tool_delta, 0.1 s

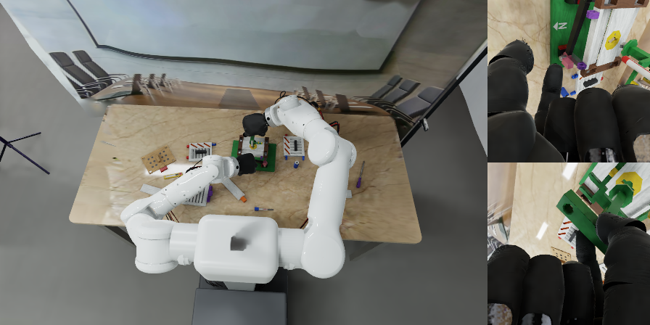R 29 1080 724, 1 100 -1, 99 -1 -14, 14, tips 13 -134 184, 13 -157 185, -3 -130 114, 11 -124 105, 25 -126 96. L -7 1154 572, -10 99 10, 82 3 57, 24, tips -14 140 200, -13 162 187, -25 138 99, -4 131 97, 12 130 94. Camera 1308, -1 88 47, 100 1 0

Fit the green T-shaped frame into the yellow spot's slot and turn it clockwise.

R500502510499500498486t500500500i500500500l500500500 L500500500500500500502t501501500i500499500
